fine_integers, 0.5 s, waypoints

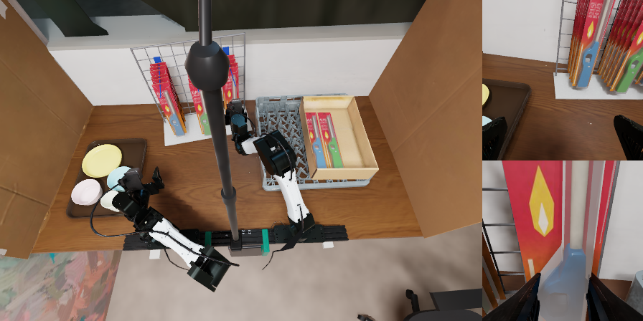R 571 -6 173, 99 11 1, 11 -99 0, 37. L 223 337 200, 99 6 -13, 7 -99 12, 91. Camera -186 -19 976, 49 -1 -87, -4 -100 -1
57101,-570,17325,-21534,-1202,-21815,3661,22257,33715,19994,23236,2091,20397,9100

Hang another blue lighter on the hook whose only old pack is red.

57172,-614,17722,-21465,-1079,-21934,0,22236,33683,19994,23339,2145,20324,9100
